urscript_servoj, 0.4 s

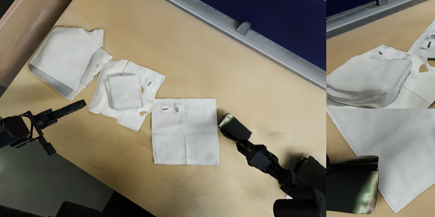R joints -37 -53 54 -121 -7 47 48, 436 -98 122, 19 48 -86, 98 -5 19, 9. L joints -24 111 -94 -96 -37 -7 58, 235 531 166, 79 -40 -46, -29 41 -86, 47. Camera 296 193 1015, 11 6 -99, 52 -86 0
servoj([-0.6493, -0.9211, 0.9339, -2.1035, -0.1198, 0.8219, 0.8439]) # right
rq_move(234) # right
servoj([-0.4189, 1.9310, -1.6421, -1.6791, -0.6373, -0.1304, 1.0129]) # left
rq_move(143) # left

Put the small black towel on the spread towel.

servoj([-0.6533, -0.7696, 0.9545, -2.1686, -0.0475, 1.0315, 0.8208]) # right
rq_move(255) # right
servoj([-0.4182, 1.9410, -1.6421, -1.6856, -0.6382, -0.1328, 1.0160]) # left
rq_move(141) # left
